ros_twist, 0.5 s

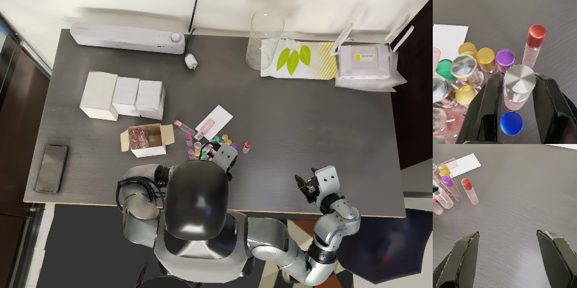R 175 -263 187, 72 39 -58, 43 -90 -8, 46. L 242 -58 93, 69 -44 -58, -54 -84 -1, 22. Camera -27 -22 1052, 30 1 -95, 8 -100 1

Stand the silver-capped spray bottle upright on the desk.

right_twist: {linear: {x: 0.158, y: 0.123, z: -0.033}, angular: {x: 0.07, y: -0.67, z: 0.29}}
right_gripper: {position: 0.046}
left_twist: {linear: {x: 0.032, y: 0.007, z: 0.179}, angular: {x: -0.18, y: -0.22, z: -0.45}}
left_gripper: {position: 0.000}
